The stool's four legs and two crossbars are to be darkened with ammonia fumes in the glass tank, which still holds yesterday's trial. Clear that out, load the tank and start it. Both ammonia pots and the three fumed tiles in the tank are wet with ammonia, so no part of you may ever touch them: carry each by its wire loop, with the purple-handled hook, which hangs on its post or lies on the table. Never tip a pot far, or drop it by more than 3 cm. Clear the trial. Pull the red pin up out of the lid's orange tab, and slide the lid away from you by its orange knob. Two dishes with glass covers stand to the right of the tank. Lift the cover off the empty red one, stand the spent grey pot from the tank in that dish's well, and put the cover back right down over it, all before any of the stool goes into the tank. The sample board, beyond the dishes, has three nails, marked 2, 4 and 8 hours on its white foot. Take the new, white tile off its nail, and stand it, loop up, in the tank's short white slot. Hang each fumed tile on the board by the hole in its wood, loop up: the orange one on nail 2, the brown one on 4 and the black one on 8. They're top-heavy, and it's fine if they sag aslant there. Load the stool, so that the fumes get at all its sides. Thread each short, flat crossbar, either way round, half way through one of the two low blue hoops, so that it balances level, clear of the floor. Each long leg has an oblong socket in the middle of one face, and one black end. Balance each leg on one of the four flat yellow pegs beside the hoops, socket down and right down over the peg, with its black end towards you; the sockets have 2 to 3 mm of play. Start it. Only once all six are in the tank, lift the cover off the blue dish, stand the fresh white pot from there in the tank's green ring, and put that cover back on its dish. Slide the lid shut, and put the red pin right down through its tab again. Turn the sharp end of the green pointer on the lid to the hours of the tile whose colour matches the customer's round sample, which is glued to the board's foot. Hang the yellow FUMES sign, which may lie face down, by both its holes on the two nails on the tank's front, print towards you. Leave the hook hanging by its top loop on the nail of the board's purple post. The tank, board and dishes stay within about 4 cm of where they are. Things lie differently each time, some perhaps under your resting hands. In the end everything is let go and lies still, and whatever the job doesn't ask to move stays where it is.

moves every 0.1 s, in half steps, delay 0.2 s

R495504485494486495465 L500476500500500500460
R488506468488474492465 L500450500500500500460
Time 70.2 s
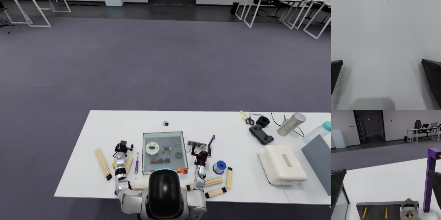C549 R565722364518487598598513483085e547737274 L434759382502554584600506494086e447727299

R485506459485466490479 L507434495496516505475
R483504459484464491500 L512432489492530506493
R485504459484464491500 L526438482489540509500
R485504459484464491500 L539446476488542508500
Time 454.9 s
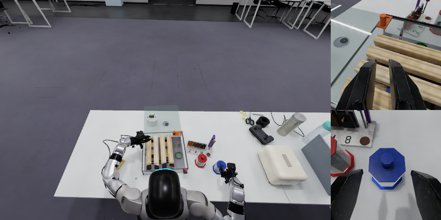C549 R596731330509564576599502487050e578709257 L483722374583538540544499410013e436702309

hold
hold
R501514511
R502526525
R504524520
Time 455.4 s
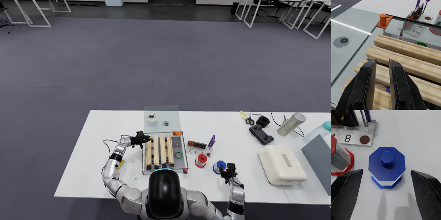C549 R596732330509564576599502487050e578709257 L483722374583538540544499410013e436702309

R504526517
R504526517
R503526521
R504518514
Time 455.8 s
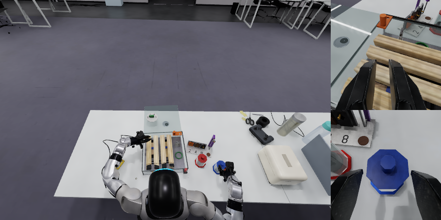C549 R597736333509564576599502487050e579710259 L483722374583538540544499410013e436702309

R504514511
R502512510
R502514513
R502514513500498500500
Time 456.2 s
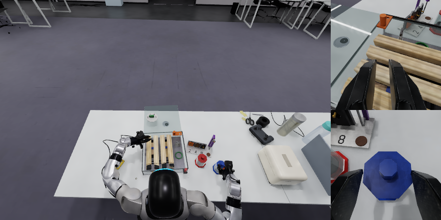C549 R597739336509565576599502487050e579711262 L483722374583538540544499410013e436702309

R502514513
R501512511
R501506508
R499502504
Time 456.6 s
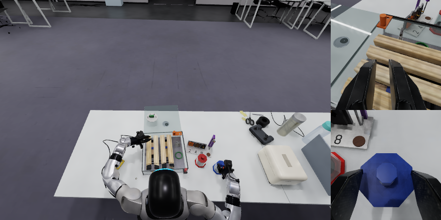C549 R598741338509565576599501487050e579712263 L483722374583538540544499410013e436702309

R500500503
hold
hold
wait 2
R499500502501500498460
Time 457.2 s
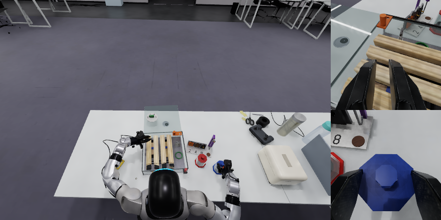C549 R598742338509565576599501487050e579712264 L483722374583538540544499410013e436702309

R500500500501500498460
R499498502500500500465
R498500499500500500483
R498502499500500500483
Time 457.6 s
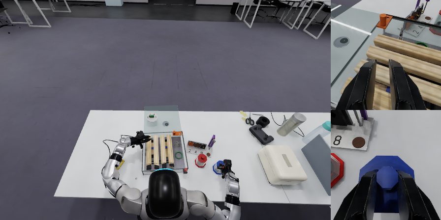C549 R598742339509564576599501488018e579712264 L483722374583538540544499410013e436702309

R498500499500500500483
hold
hold
hold
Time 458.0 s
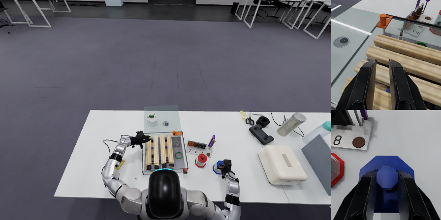C549 R597742339509564576599501488018e579712264 L483722374583538540544499410013e436702309

hold
R501488498
R501476498
R502454501
R500438503
R500432503
R499430504
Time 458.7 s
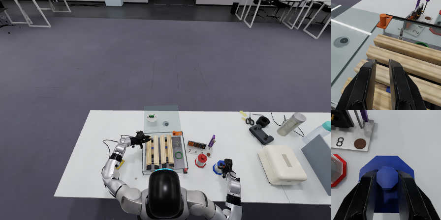C549 R598737338509565575599501488018e580711264 L483722374583538540544499410013e436702309

R500430503
R499430502
R529448509
R557464520e515440513
